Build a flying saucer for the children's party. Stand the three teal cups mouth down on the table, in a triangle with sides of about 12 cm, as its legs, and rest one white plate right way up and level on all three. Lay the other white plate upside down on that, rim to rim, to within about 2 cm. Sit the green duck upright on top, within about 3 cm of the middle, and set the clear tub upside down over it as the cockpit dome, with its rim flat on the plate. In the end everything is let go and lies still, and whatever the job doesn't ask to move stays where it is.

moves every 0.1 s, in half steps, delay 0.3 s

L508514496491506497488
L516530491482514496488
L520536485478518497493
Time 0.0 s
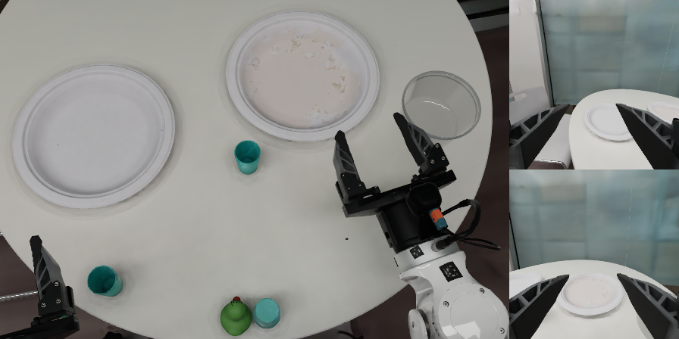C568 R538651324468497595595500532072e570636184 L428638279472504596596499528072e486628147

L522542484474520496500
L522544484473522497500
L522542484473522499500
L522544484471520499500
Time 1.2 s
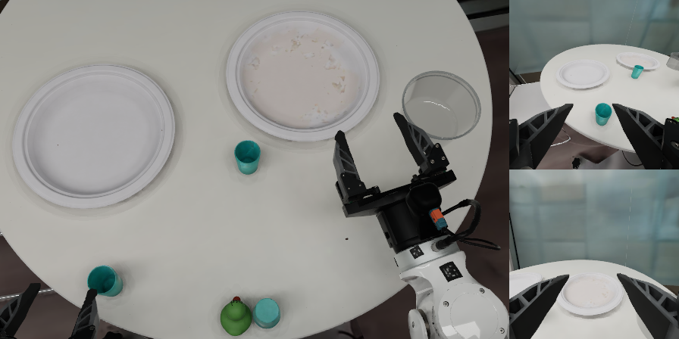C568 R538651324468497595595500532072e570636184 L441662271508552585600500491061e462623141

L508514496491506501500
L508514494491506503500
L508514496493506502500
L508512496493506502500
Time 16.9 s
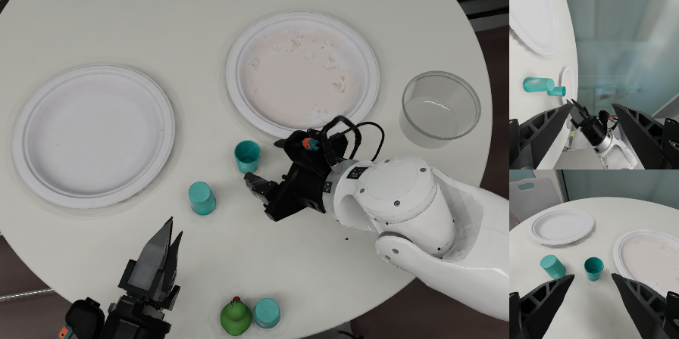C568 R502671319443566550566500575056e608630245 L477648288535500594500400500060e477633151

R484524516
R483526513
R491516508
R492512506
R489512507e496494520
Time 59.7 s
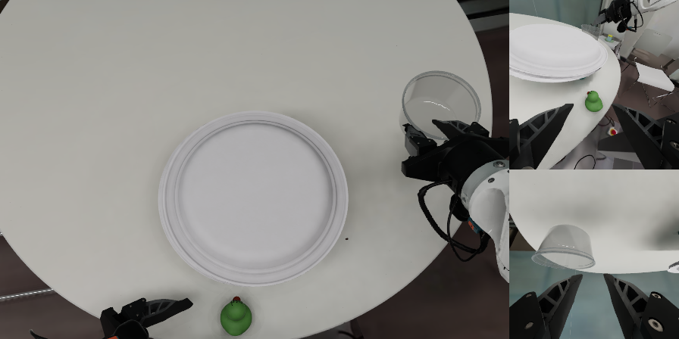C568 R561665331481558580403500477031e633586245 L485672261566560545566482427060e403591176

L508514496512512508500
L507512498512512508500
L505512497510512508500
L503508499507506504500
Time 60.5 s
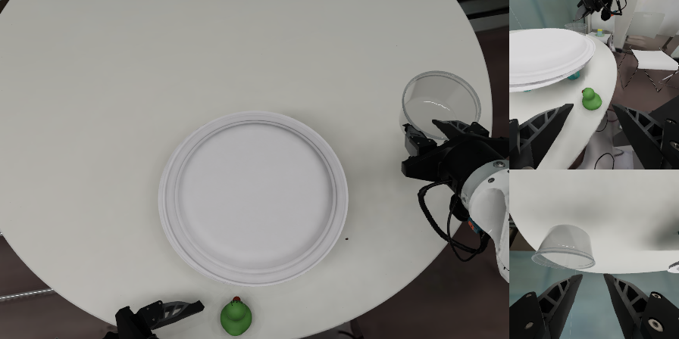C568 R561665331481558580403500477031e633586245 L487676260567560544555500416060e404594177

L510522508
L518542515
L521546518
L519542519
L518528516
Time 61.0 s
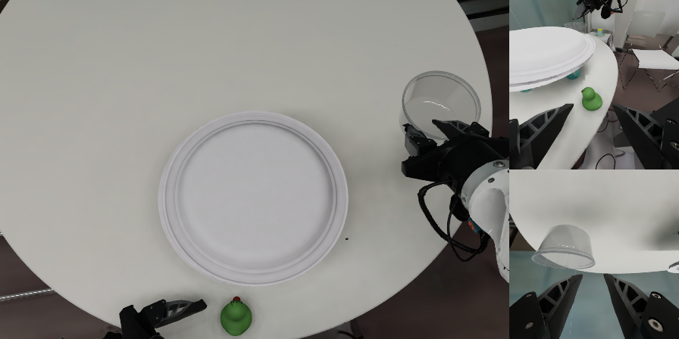C568 R561665331481558580403500477031e633586245 L489679260567560544555500416060e404597177

L515520511
L508508509500500500494
L501504504500500500494
L497500501499500502488
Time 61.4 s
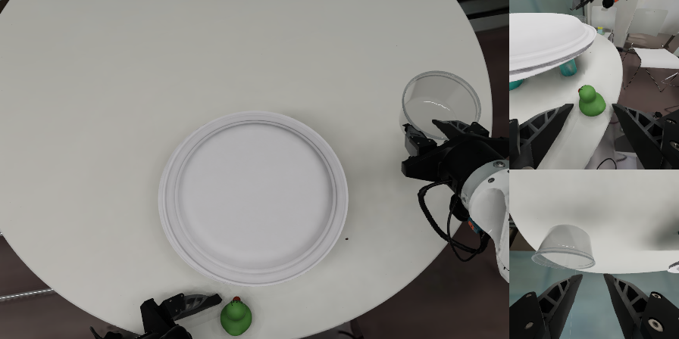C568 R561665331481558580403500477031e633586245 L493686263567560544555500416060e407606180

L499500502500500500488
L501498503500500500488
L499498502500500500488
L500498500500500500488
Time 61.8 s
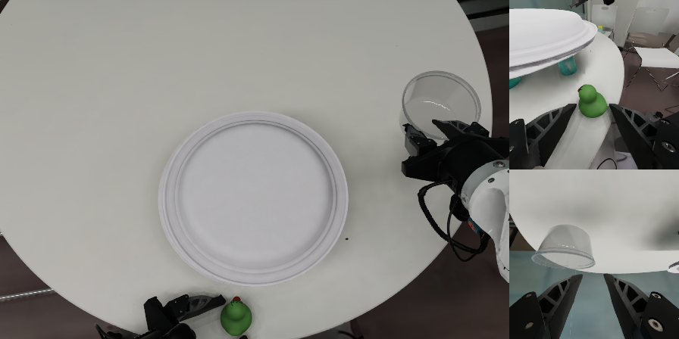C568 R561665331481558580403500477031e633586245 L494687264566561544555500416048e408607181

L500498500500500500488
L500498500500500500488
L500500500500500500494
L500500500500500500494
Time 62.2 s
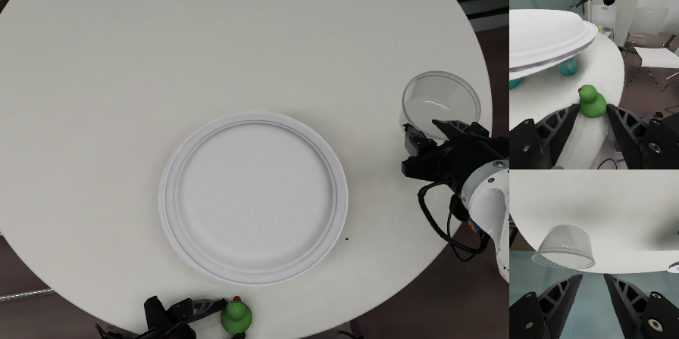C568 R561665331481558580403500477031e633586245 L494687264566561544555500416036e408607181

L498464493500500500494
L497428484500500500504
L499396491
L503384499
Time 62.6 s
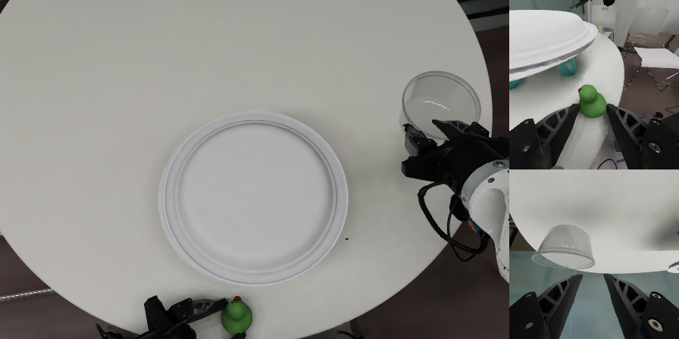C568 R561665331481558580403500477031e633586245 L494686264566561543555500416036e407606180

L503396503
L503414503
L501454503
L501484503
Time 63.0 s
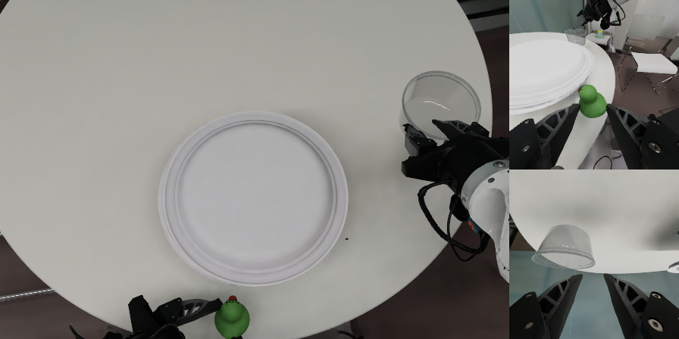C568 R561665331481558580403500477031e633586245 L493667262566561543555499417036e403594178

hold
hold
L505492529500496500500
L510484558500494500500
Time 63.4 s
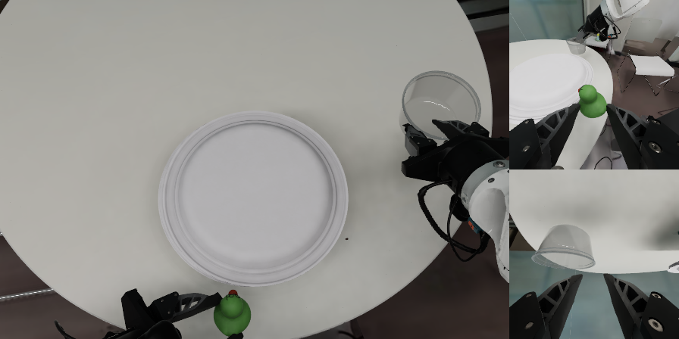C568 R561665331481558580403500477031e633586245 L493659262567561543555500416036e402589177

L509484556
L509484556502494501500
L512484565500492500500
L515478575503492499500
L506486551502494501500
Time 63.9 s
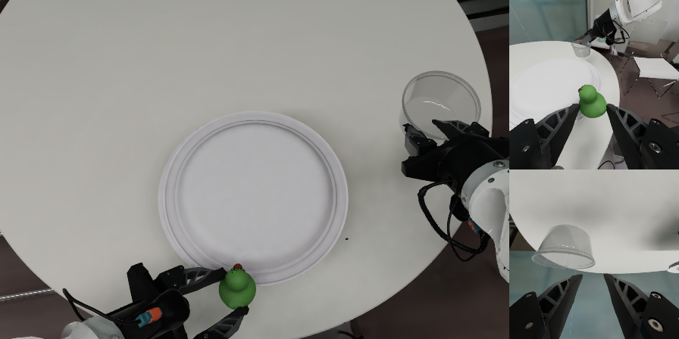C568 R561665331481558580403500477031e633586245 L495657271565561545557500418036e403596182

L507486549502494501500
L511484563500492500500
L513478574501490498500
L507486549503494499500e519532532
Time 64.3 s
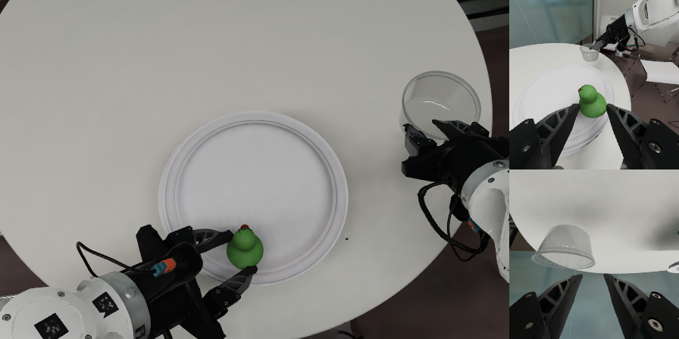C568 R561665331481558580403500477031e633586245 L497653282563561548561500421036e406605189

L507492549502494501500e522530535
L511496563500492500500
L513490570501492498500
L508524547500492500500
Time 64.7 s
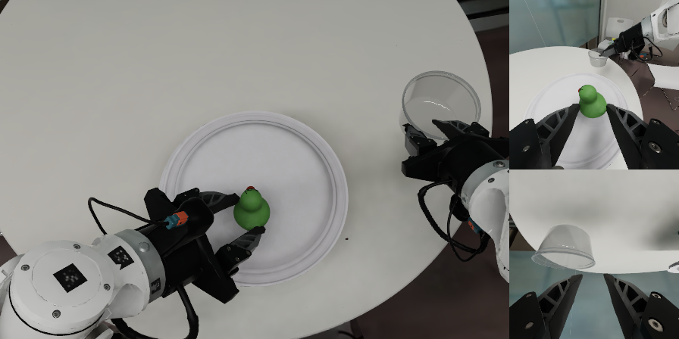C568 R561665331481558580403500477031e633586245 L500650293560561552565500424036e410613198

L505556529
L503560509
L500544500
L501530498
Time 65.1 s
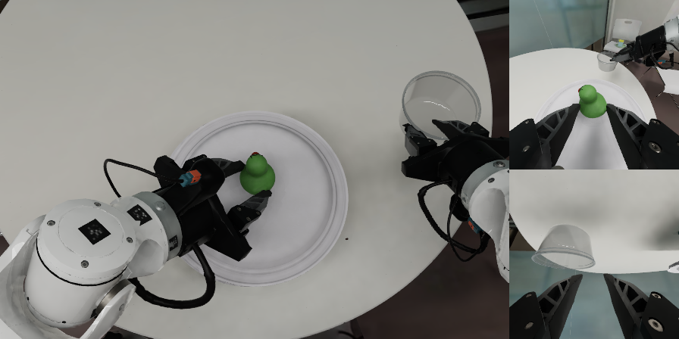C568 R561665331481558580403500477031e633586245 L501652304558560555569501427036e415618205

L503524499
L503514499498498499526
L503506499498498499526
L503502499500500500517
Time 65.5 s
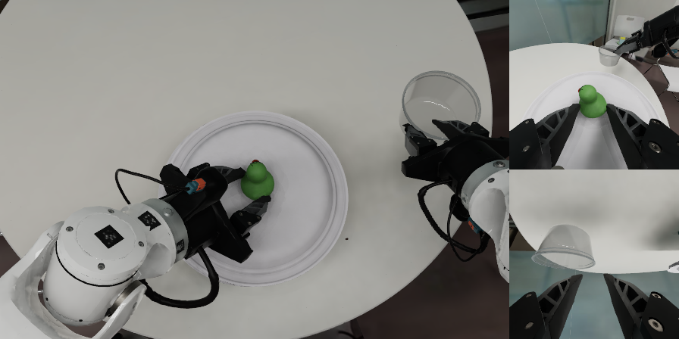C568 R561665331481558580403500477031e633586245 L501660305557561555569501428036e416619205

hold
hold
hold
hold
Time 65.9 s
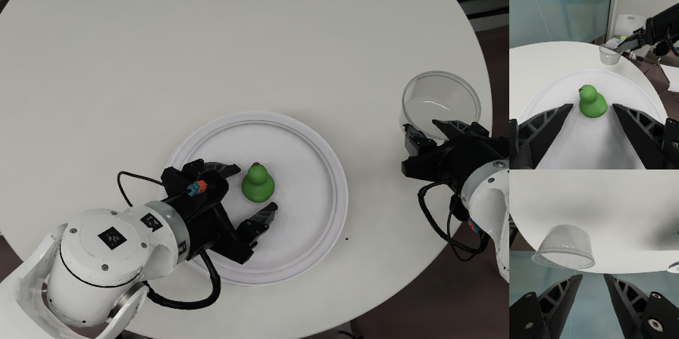C568 R561665331481558580403500477031e633586245 L501661305557561555570500428062e416620205

L486474485
L468446468
L445426456
L436420447
L438430452500500500508
L446440459502500501508
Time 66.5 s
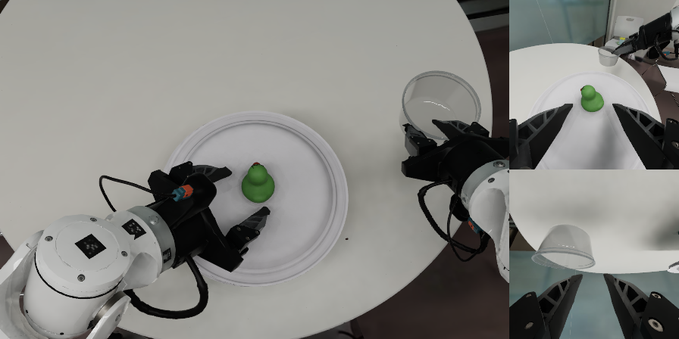C568 R561665331481558580403500477031e633586245 L497654301557561555569500428062e412615200

L470466477502500501505
L490488492
hold
hold
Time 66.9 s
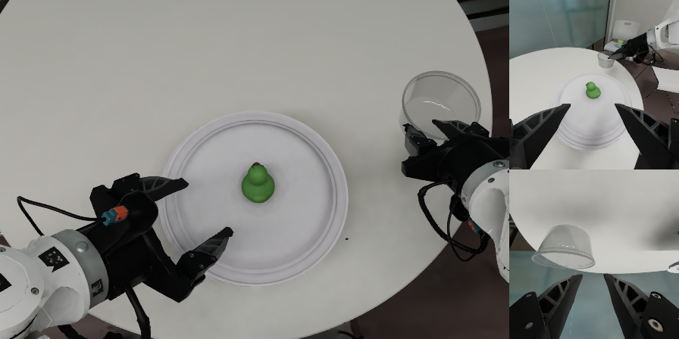C568 R561665331481558580403500477031e633586245 L486642292557561555569500428069e405603190

hold
R499522516502498501500
R496544532502496501500
R494548536
R494536536
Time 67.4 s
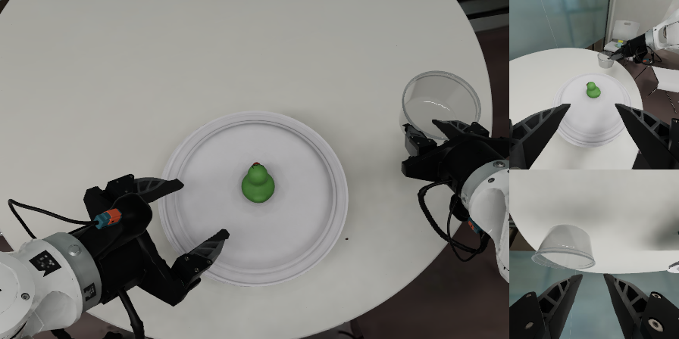C568 R561666332481557580403500477031e632588245 L486641291557561555569500428070e404601188

R493524527
R496516518
R499506510500498500469
R499502502498498499469
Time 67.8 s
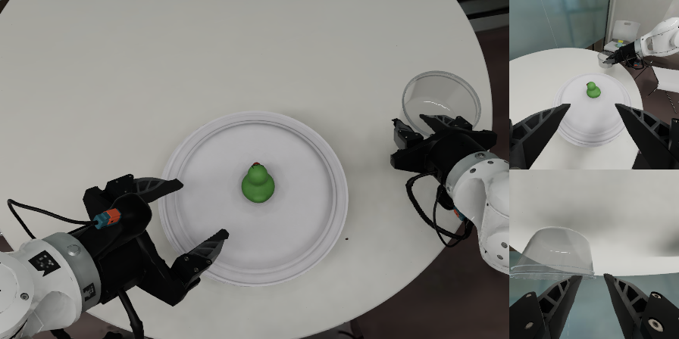C568 R560674338480557580403500476031e629604239 L486641291557561555569500428070e404601188

R500500500498500499483
hold
hold
hold
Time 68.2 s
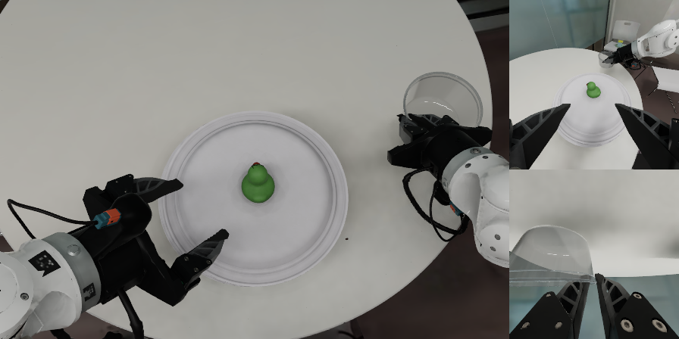C568 R559676340479557579403500475004e628606240 L486641291557561555569500428070e404601188

R496472499
R491444497
R477432492
R468440483
R477468488
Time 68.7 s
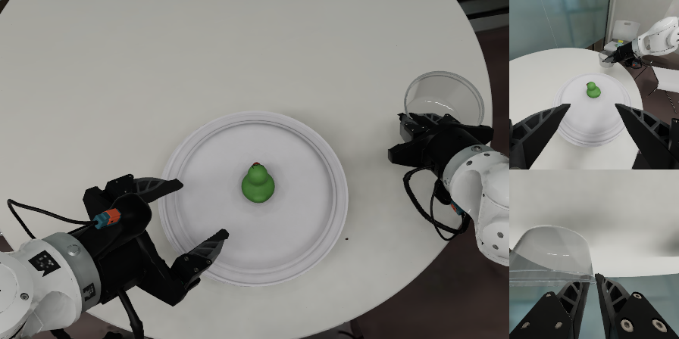C568 R559672340480558579403499476004e629605240 L486641291557561555569500428070e404601188

R491490497
hold
hold
hold
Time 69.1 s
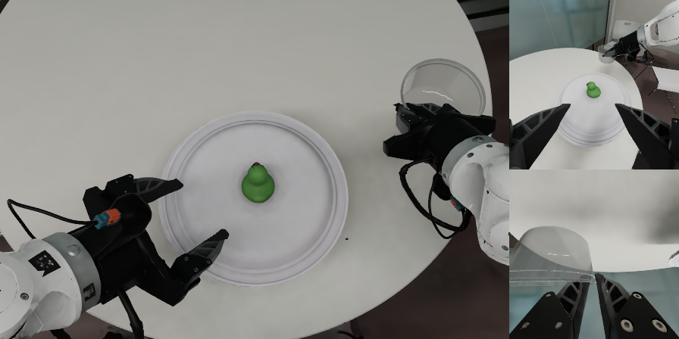C568 R555663338479557579403499475004e630601241 L486641291557561555569500428070e404601188

R487478494510500508497
R472454489520500517497
R461438483521498524497
R458430480525498527497
R456428479525496527497
R454432478522494528497
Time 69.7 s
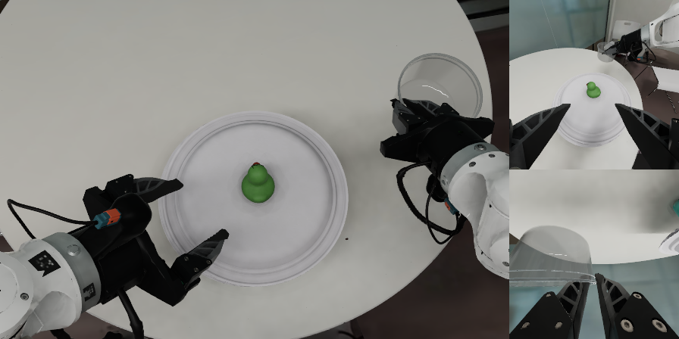C568 R551657337475548584403494475004e631600240 L486641291557561555569500428070e404601188

R456430481523494531497
R458432480523494533497
R462442481518494527497
R468450483515492524497
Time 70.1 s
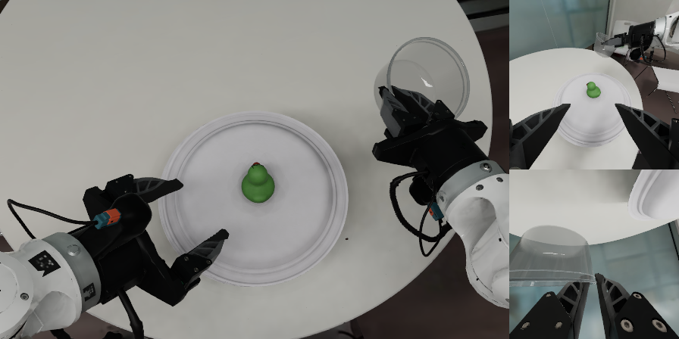C568 R542642333466526590407479470004e632600237 L486641291557561555569500428070e404601188

R480468491490500556497
R494492498465506587497e482548447
R500494500457508597497e473558434
R506496502457510597497
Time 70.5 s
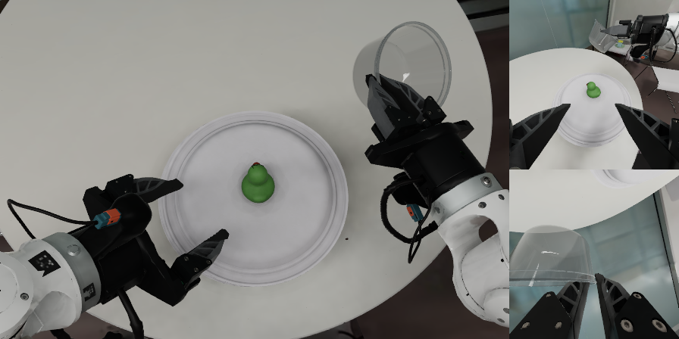C568 R535631330458508591415460465004e630605232 L486641291557561555569500428070e404601188

R505494504458510595497
R505496504458508595497
R506494502458508595497
R508496503458510595497
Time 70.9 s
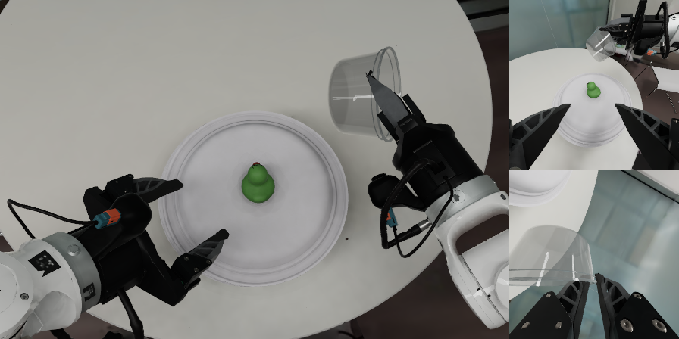C568 R534630329458508590463408491004e624616220 L486641291557561555569500428070e404601188

R508496503457510597497
R505494504457510597497
R507494504458510595497
R505496504458508595497
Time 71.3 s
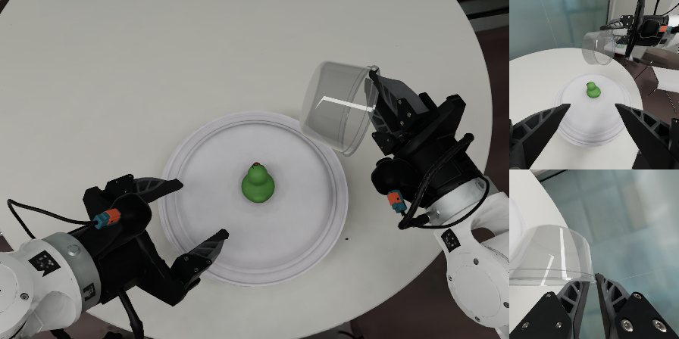C568 R534631329457508590533409523004e612627207 L486641291557561555569500428070e404601188

R481508494470500566497
R455522483484492535497
R461520483492492516497
R460522482490490516497
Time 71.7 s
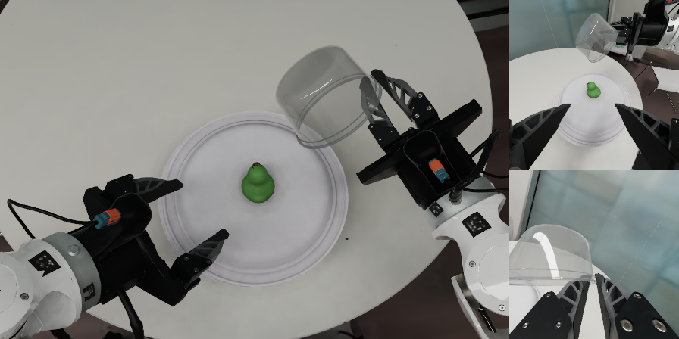C568 R534630329457507590581460542004e596635198 L486641291557561555569500428070e404601188

R447526476489486521497
R454524480490490518497
R456526481488490517497
R446528478486486523497
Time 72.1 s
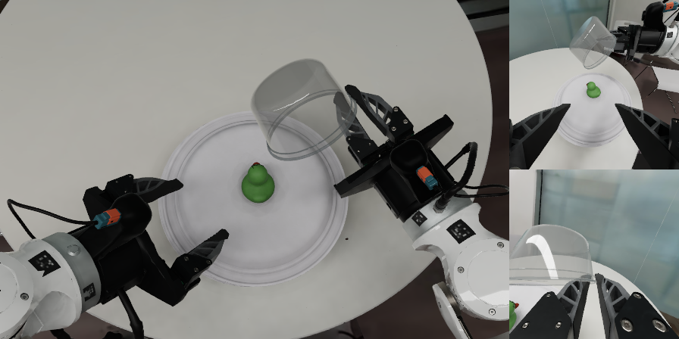C568 R525634325449506586583477550004e592637196 L486641291557561555569500428070e404601188

R456524481490490518497
R470538488492494512497e480506496
R474554489492494510497
R484554492494496504497
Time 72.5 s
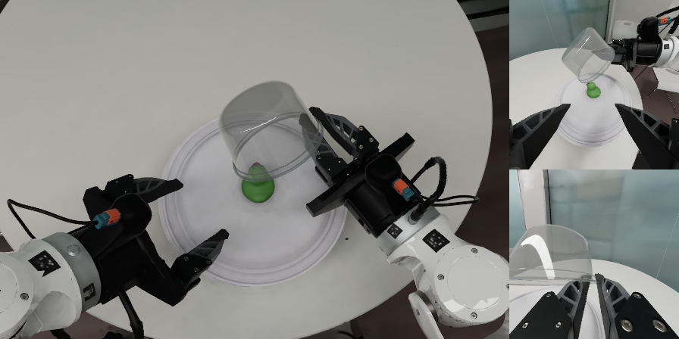C568 R515640321442505581581493559004e588638195 L486641291557561555569500428070e404601188

R494540498
R500526500
R500522500
R498512499500500500514
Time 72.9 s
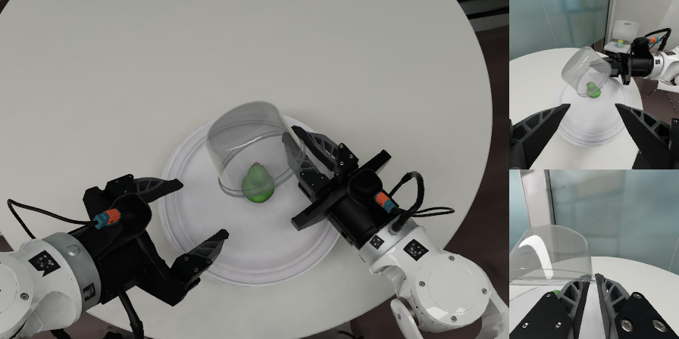C568 R511648319439505579579500561004e586638195 L486641291557561555569500428070e404601188

R498504499500500500509
R500500500500500500506
hold
hold
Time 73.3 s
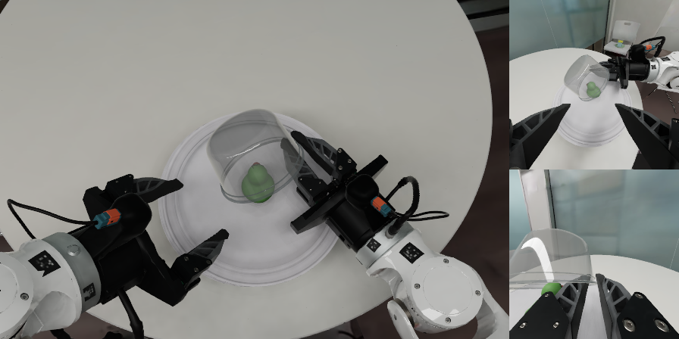C568 R511652319439505579579500561010e585639196 L486641291557561555569500428070e404601188

hold
R506508496493500496500
R510518489485500489500
R516524482479500482500
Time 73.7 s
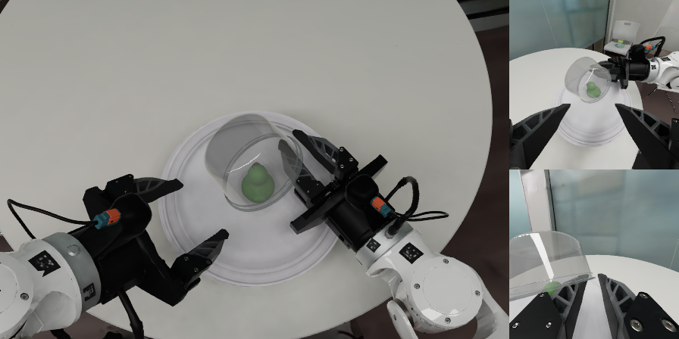C568 R511652319439505579579500561013e586639195 L486641291557561555569500428070e404601188

R521526482475500481500
R521522482479502482500
R519518481482500485500
R520512484489500490500
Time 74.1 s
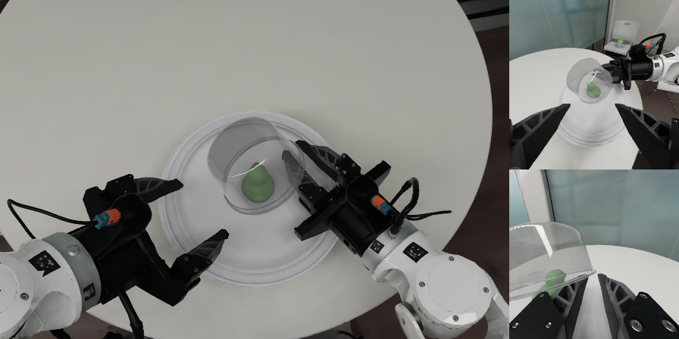C568 R513657316440521577579500562013e587637194 L486641291557561555569500428070e404601188

R520506485494500494500
R521504482495500496500
R525502481
R534496482
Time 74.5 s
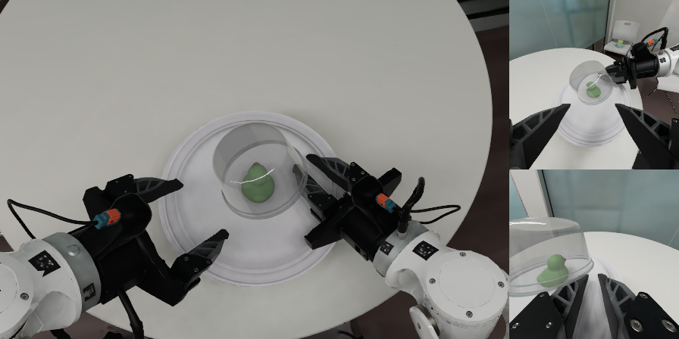C568 R516660313442535574579500562013e590635192 L486641291557561555569500428070e404601188

R541488484
R554466508499500497540
R566448530499500497540
R566440543503502499540
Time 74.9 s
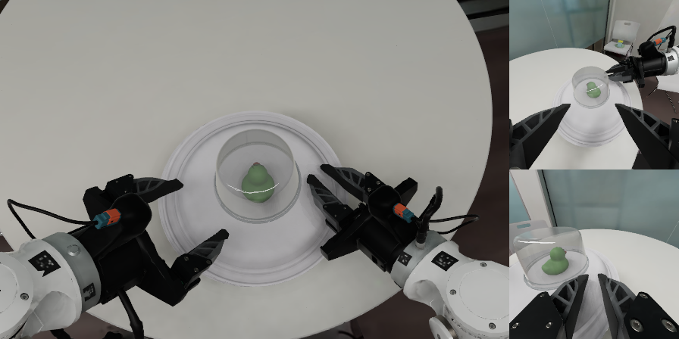C568 R522660309442536573579500562013e593632189 L486641291557561555569500428070e404601188

R560444541503502499525
R536468525503502499512
R513486511
hold
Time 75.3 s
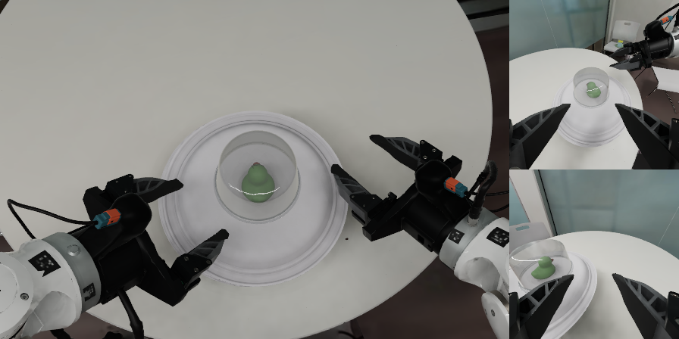C568 R533650314443538573579501562062e598631191 L486641291557561555569500428070e404601188

hold
hold
hold
hold
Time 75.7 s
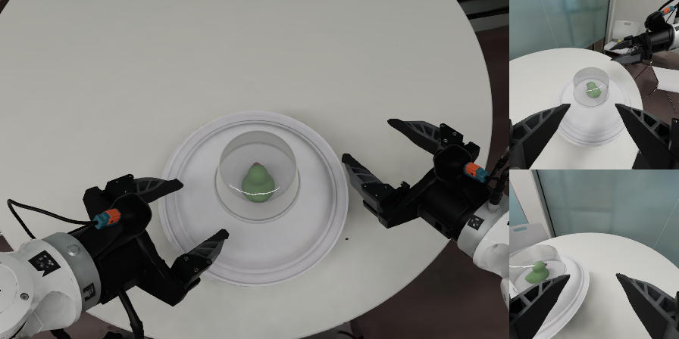C568 R536648316443537573579500561070e599631192 L486641291557561555569500428070e404601188

hold
hold
hold
hold
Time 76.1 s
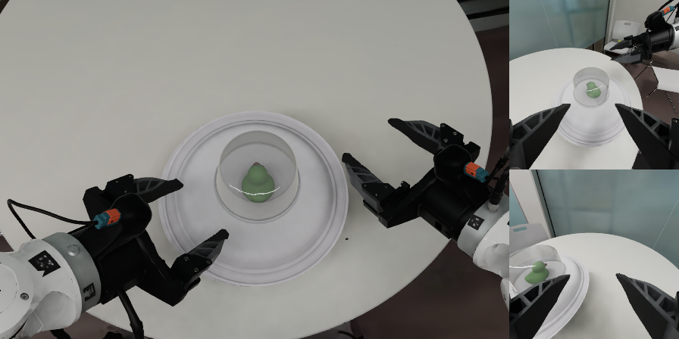C568 R536648317443537574579500561070e599631192 L486641291557561555569500428070e404601188

hold
hold
hold
hold
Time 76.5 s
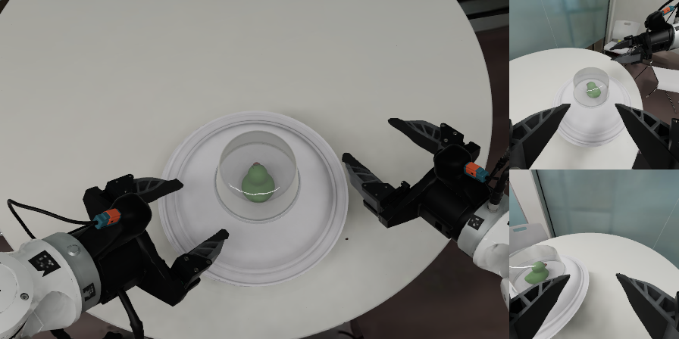C568 R536647317443537574579500561070e599631192 L486641291557561555569500428070e404601188

done
